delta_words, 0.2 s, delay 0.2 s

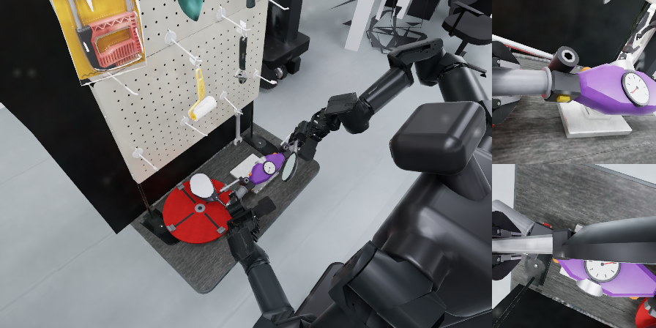R 195 870 791, -36 86 35, -86 -46 24, 18. L -34 974 597, -16 43 89, 49 81 -30, 29. Camera 1069, 0 79 62, 100 0 0

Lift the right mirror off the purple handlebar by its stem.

R near 2 tipaway 0 close 12 L right 0 close 29
